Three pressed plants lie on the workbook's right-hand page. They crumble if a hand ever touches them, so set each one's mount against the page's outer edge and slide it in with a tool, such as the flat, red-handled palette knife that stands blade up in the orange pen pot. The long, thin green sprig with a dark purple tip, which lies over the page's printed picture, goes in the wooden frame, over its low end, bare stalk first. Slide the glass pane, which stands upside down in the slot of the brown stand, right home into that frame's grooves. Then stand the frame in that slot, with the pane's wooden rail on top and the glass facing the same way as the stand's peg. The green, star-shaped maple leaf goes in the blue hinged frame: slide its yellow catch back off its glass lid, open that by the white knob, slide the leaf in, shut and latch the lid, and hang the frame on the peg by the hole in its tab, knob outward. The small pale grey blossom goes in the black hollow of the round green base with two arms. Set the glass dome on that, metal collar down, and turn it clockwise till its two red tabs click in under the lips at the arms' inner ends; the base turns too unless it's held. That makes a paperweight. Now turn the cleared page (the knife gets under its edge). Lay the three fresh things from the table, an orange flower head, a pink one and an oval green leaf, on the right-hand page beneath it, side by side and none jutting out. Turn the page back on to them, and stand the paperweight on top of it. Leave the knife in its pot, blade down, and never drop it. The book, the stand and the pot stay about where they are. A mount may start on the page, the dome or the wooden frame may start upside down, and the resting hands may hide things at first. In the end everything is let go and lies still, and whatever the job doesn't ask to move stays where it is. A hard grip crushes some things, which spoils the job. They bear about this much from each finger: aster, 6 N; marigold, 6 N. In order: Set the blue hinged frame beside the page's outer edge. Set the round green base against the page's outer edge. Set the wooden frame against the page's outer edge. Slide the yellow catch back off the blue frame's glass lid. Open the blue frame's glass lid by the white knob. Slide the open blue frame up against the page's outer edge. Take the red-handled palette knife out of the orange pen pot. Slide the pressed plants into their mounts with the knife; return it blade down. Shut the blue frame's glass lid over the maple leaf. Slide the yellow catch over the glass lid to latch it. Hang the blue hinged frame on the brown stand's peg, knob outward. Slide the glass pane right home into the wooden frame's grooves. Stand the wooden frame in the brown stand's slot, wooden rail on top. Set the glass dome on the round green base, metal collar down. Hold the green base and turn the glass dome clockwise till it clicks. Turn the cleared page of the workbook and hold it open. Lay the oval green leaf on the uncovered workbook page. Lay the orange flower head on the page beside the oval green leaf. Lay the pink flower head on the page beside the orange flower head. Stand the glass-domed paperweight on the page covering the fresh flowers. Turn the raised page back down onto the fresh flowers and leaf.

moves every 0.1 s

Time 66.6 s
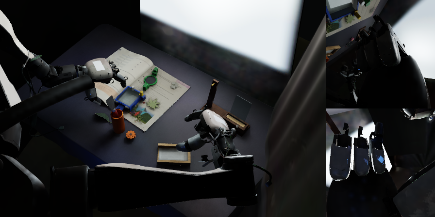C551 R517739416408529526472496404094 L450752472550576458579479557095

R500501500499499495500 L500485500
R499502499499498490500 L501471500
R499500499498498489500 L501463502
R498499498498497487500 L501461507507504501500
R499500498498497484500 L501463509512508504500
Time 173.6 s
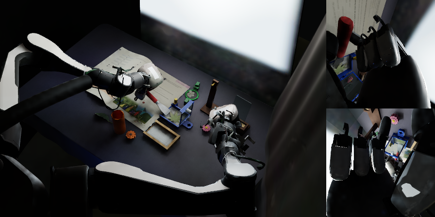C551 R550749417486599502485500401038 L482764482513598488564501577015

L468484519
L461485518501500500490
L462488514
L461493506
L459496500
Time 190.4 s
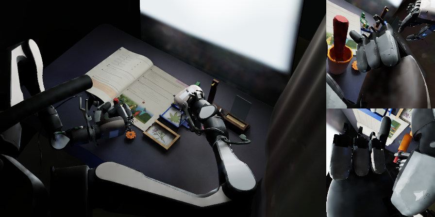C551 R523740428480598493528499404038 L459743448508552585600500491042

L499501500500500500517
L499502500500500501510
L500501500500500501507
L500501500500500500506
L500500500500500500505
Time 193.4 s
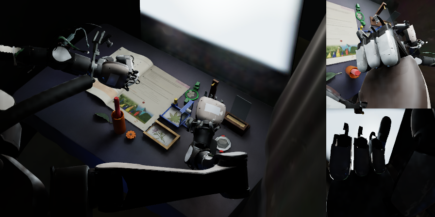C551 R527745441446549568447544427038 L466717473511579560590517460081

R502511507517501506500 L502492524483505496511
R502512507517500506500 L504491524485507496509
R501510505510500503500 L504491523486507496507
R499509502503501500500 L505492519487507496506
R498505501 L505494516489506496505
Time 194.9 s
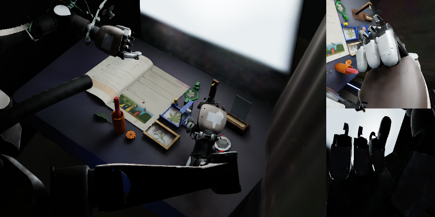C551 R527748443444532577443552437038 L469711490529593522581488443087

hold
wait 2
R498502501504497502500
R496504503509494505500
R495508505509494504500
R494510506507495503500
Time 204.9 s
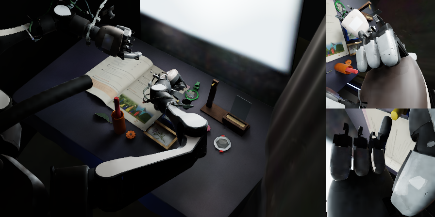C551 R512764470508600496490496401033 L469711489529593521581488442088

R507487512503499499500
R505488509503499498500
R504488508503499498500
R502489508503499497500
R503489508502499497500
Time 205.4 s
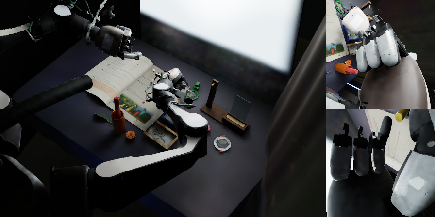C551 R513763471507600497490497400033 L469711489529593521581488442088

R502489508502499497500
R501491506
R500495503
R499498501
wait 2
R498505500
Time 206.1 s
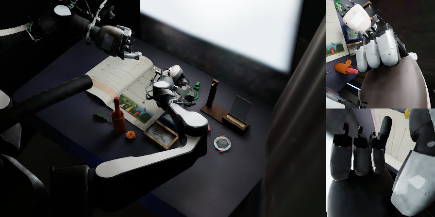C551 R514761473509600499490499400033 L469711489529593521581488442088

R498510499
R497512499
R498513497
R499508498
R500507499
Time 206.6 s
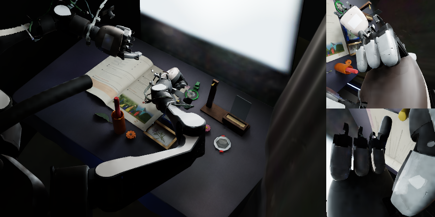C551 R513764473509600499491500400033 L469711489529593521581488442088

R500508500
R501509499
R500510499
R500507499
R500504499
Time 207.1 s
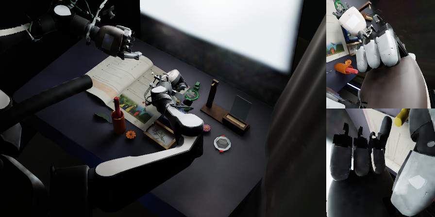C551 R513767473509600499491500400033 L469711489529593521581488442088

hold
hold
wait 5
R502500497500500500492
R503500495500500500492
R504500495
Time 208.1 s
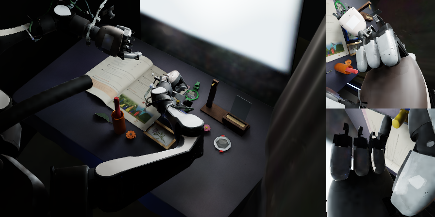C551 R513768472509600499491500400032 L469711489529593521581488442088

R503499496500500500470
R502499498500500500471
R501499499500500500484
R501499499500500500494
R501499499500500500494
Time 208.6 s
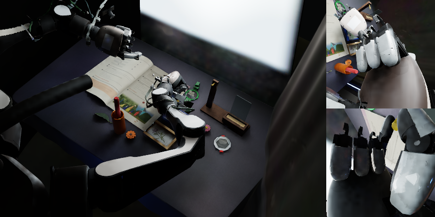C551 R514768472509600499491500400010 L469711489529593521581488442088

R501499500500500500494
hold
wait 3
R503500503
R505500506
R506500507
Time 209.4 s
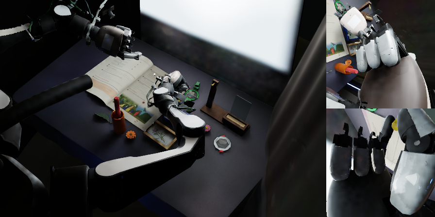C551 R515768472508600499491499400010 L469711489529593521581488442088

R506500508
R501500503
R496500498
R494501496
R493501495
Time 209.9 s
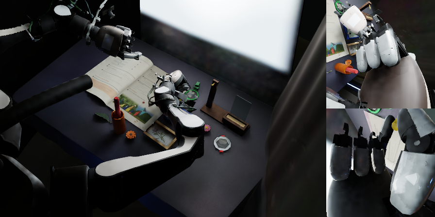C551 R516768473509600499491499400010 L469711489529593521581488442088

R493500495
R494500495
R496500497500500500530
R498500499500500500530
R499500500500500500521
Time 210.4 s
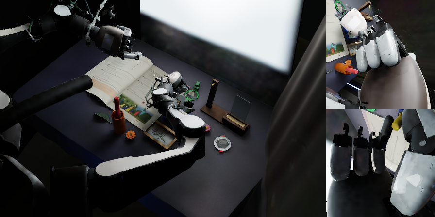C551 R514768471509600499491499400022 L469711489529593521581488442088

R499500500500500500514
R499500500500500500509
R499500500500500500507
R499500500500500500506
R499500500500500500505
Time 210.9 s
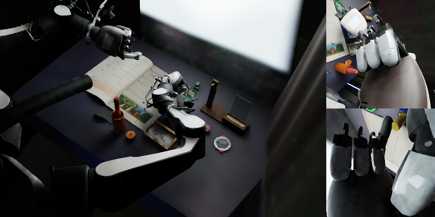C551 R514768471509600499490499400029 L469711489529593521581488442088

R499500500500500500505
R499500500500500500505
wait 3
R501489497501503502500
R502477494502506504500
R505481490504511507515
R509489487505515509515
R511498483504516509524
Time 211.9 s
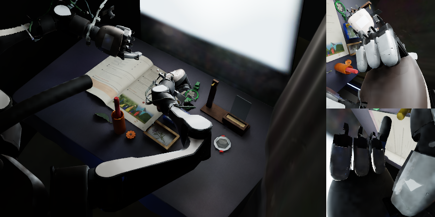C551 R514761468497600504474503403038 L469711489529593521581488442088

R510502481504516509521
R510502482504516509527
R509502482504516509522
R509501483503515509527
R508501485502513507521
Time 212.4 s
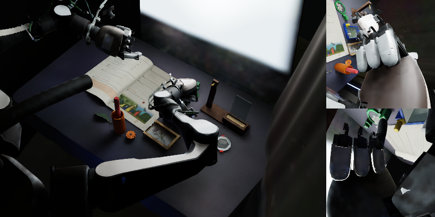C551 R516763461483598513451503413064 L469711489529593521581488442088

R508501488502510505515
R505500492502506503510
R504501493501505503519
R504501492501506504517
R504501492502508504513
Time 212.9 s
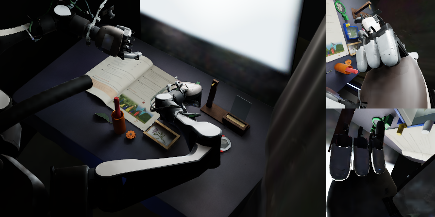C551 R518763457477595519440501420083 L469711489529593521581488442088

R505501491502508504509
R504501493501505503506
R503501495500502501505
R503500498
hold
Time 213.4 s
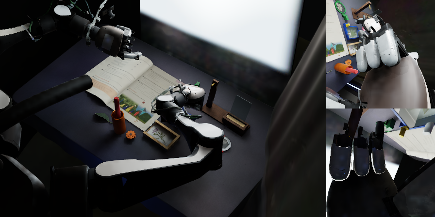C551 R519763455474594522434500425088 L469711489529593521581488442088

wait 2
R492503509496499496500
R484505516493498492500
R477505520495498493500
R475507519497497496500
R481510514497498497500
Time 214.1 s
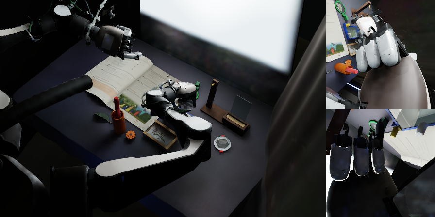C551 R513766460483598514436500423088 L469711489529593521581488442088

R487511511497499497500
R491509508498499497500
R494506505
R493504500
R494503497
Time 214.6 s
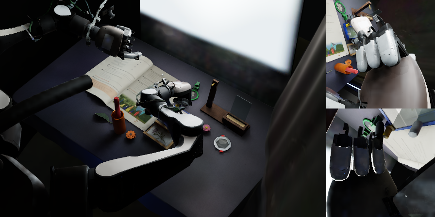C551 R511768462487598511436500423088 L469711489529593521581488442088

R495503496
R494502495
R494501495
R494501496
R497501498
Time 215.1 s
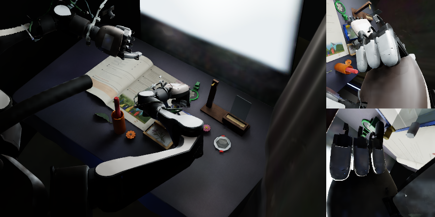C551 R509769460487599512437501423088 L469711489529593521581488442088

R498501498
R498501499
R499501499
R499501499
R499501499
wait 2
R508500496501500503500
R517499492503499505500
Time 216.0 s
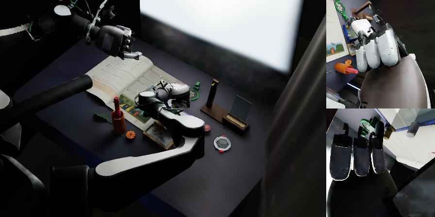C551 R509769460485598512437500422088 L469711489529593521581488442088

R524498487505499506500
R528498484505500505500
R527497484504500504500
R519497490
R513500494502500501500
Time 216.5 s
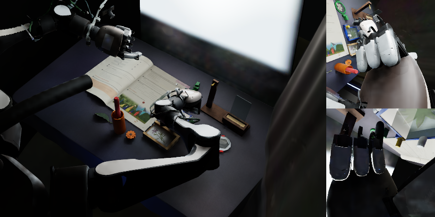C551 R518769454475595519438499422088 L469711489529593521581488442088

R508503497503499502500
R507505496
R507503497
R505504499
R503505501
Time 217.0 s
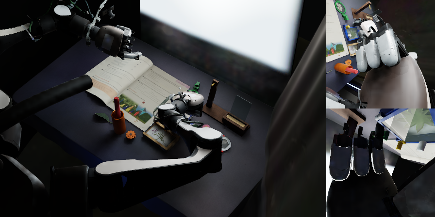C551 R519771453473594520439499421088 L469711489529593521581488442088

R502507501
R501506501
R500503502
R500502502
R500502501
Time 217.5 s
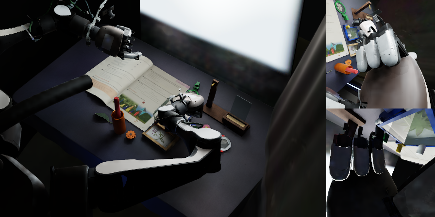C551 R519772453474594521439500421088 L469711489529593521581488442088

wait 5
R500500499500500501494
R499500498500500501494
R499500499500500500460
R500500499500500500460
R500500499500500500460
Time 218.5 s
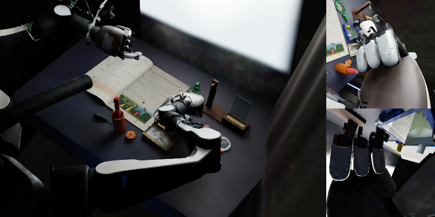C551 R519772453473594521439500421077 L469711489529593521581488442088

R500500499500500500460
R500500499500500500460
R500500499500500500460
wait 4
R500489500 L515502500499500499500
R500478500 L530503499498501498500
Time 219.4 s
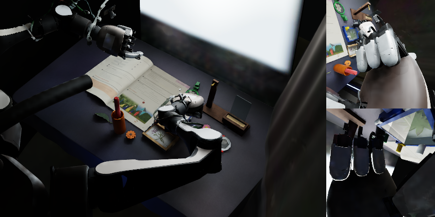C551 R519772451472594519439498421077 L472711490530593521581487442088

R501469502 L540505497497502497500
R503474506 L528504496498502498500
R506477507501497498490 L528505496498502498500
R506481505497493496490 L533505497498502498500
R506479506497492496490 L538505500497501497500
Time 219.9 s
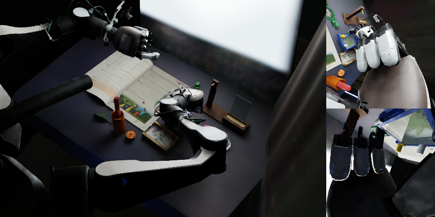C551 R519764451474596512444496417077 L486713489535592517579481441088

R504483508500495498490 L529504496498502498500
R504488507500495498490 L529505495497502498500
R505492505498492496490 L534505496497502498500
R505492506497490496490 L539505499497501497500
R505492506499494498490 L528504497498502498500
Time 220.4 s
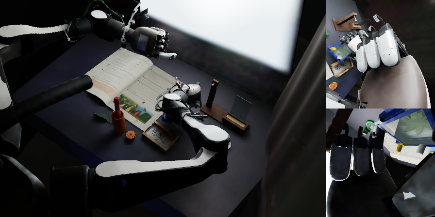C551 R519761451477597503457493410077 L501714489539591513577475441088

R506492507500494498490 L529505495498502498500
R508492506498491496490 L534505496498502497500
R508492506498490495490 L539505498497502497500
R506492507500494497490 L528504496498502498500
R505492506500494497490 L529505494498502498500
